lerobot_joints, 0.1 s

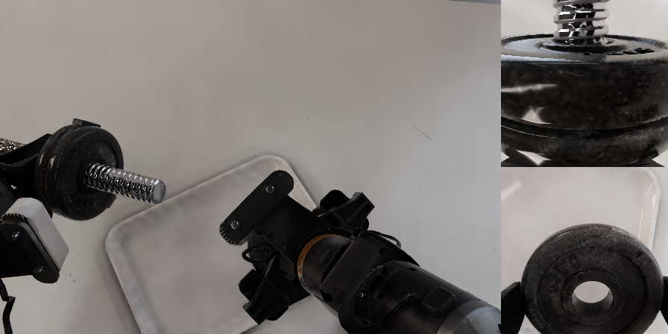R joints 37 99 -55 -20 22 8, 309 -40 75, 43 22 -88, 74 -64 20, 93. L joints -5 84 -15 22 -55 61, 346 216 165, 91 -34 -23, -30 -19 -93, 23. Camera 92 -18 647, 48 5 -88, 11 -99 0
{"right_j1.pos": 36.9, "right_j2.pos": 99.3, "right_j3.pos": -55.5, "right_j4.pos": -19.7, "right_j5.pos": 22.1, "right_j6.pos": 7.7, "right_grip.pos": 94, "left_j1.pos": -4.9, "left_j2.pos": 84.1, "left_j3.pos": -15.3, "left_j4.pos": 22.4, "left_j5.pos": -54.9, "left_j6.pos": 60.7, "left_grip.pos": 23}

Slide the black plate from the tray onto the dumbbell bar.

{"right_j1.pos": 36.0, "right_j2.pos": 91.6, "right_j3.pos": -46.3, "right_j4.pos": -26.2, "right_j5.pos": 4.3, "right_j6.pos": 10.5, "right_grip.pos": 70, "left_j1.pos": -4.8, "left_j2.pos": 84.1, "left_j3.pos": -15.3, "left_j4.pos": 22.6, "left_j5.pos": -57.0, "left_j6.pos": 61.0, "left_grip.pos": 0}
